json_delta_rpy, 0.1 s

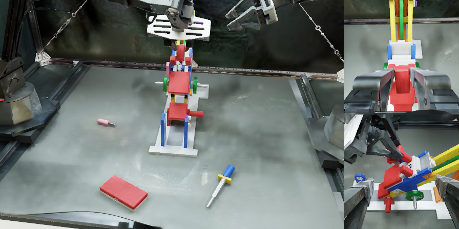R 101 -129 312, -1 92 -39, 100 2 3, 66. L 93 -2 237, 71 1 -71, 0 -100 -2, 21. Camera -745 -87 587, 82 11 -56, 13 -99 0

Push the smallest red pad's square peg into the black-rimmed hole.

{"left": {"position": {"x": 1.8, "y": -0.6, "z": -2.1}, "rotation": {"roll": 0.3, "pitch": 0.1, "yaw": -0.2}, "grip": 0.00}}
